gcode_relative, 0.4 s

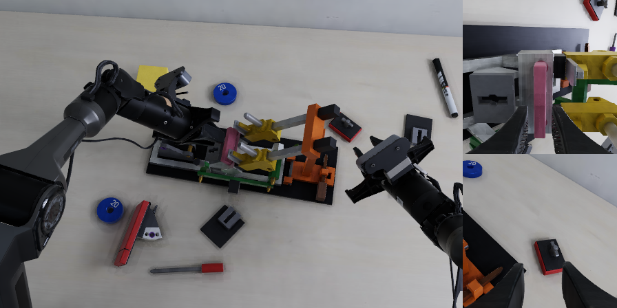R 400 -219 123, 76 40 -51, 58 -77 26, 29. L 403 62 109, 5 -71 -70, -5 -70 71, 20. Camera -1 -14 951, 40 4 -91, 10 -99 0

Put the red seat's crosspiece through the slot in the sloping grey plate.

T1 G91 G1 X40.0 Y-6.0 Z-24.9 A6.2 B1.3 C6.7 S29.2
T2 G91 G1 X-0.3 Y-0.1 Z0.0 A0.0 B0.0 C0.0 S20.8
